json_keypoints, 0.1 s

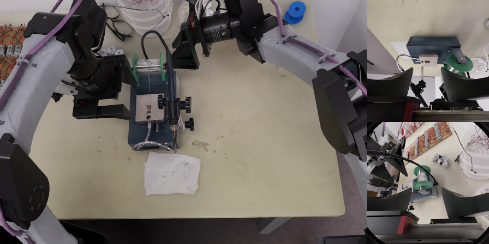R 450 84 131, 3 97 -22, 87 -14 -47, 87. L 333 182 146, -5 -8 -100, 100 -4 -5, 81. Camera 1 -2 848, 36 9 -93, -4 -99 -11
{"right": {"points": [445.8, -32.7, 158.4, 403.4, 91.6, 156.6, 496.4, 76.7, 106.3]}, "left": {"points": [339.7, 191.7, 264.9, 383.8, 179.7, 143.0, 282.9, 183.9, 148.0]}}

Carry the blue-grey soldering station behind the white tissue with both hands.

{"right": {"points": [440.7, -45.9, 174.3, 397.2, 78.0, 172.1, 492.2, 64.4, 124.8]}, "left": {"points": [339.9, 196.1, 276.9, 386.7, 184.5, 156.0, 285.9, 189.2, 158.7]}}
